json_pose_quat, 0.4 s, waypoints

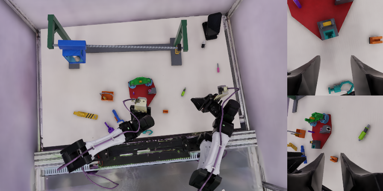R 227 -272 166, 79 48 -38, 10 -71 -70, 30. L 193 -3 91, 67 -27 -69, -22 -96 16, 51. Camera 40 21 1391, 19 -3 -98, -10 -99 1
{"right": {"position": [0.227, -0.272, 0.166], "rotation": [0.358, -0.821, 0.126, -0.427], "gripper": 0.030}, "left": {"position": [0.193, -0.003, 0.091], "rotation": [0.119, 0.917, -0.072, 0.374], "gripper": 0.051}}

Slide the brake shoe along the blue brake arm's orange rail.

{"right": {"position": [0.236, -0.277, 0.184], "rotation": [0.356, -0.780, 0.029, -0.513], "gripper": 0.029}, "left": {"position": [0.191, -0.048, 0.088], "rotation": [0.077, 0.906, -0.049, 0.413], "gripper": 0.052}}
